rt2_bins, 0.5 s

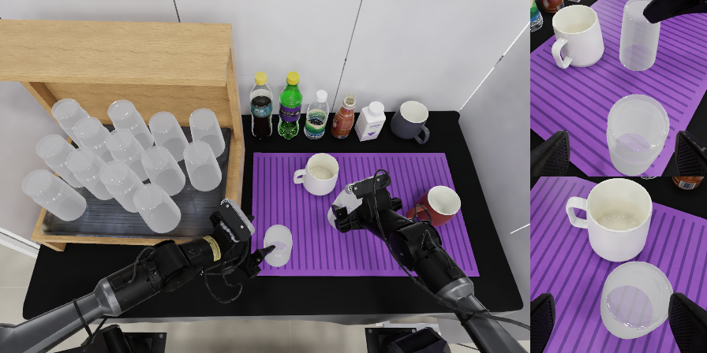R 294 -200 165, 64 23 -73, 34 -94 0, 76. L 215 11 193, 43 -64 -64, -83 -56 0, 70. Camera -1 -5 865, 46 0 -89, -1 -100 -1

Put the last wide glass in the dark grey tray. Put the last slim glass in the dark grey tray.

0 129 119 122 128 128 121 60 127 117 120 128 128 123 79
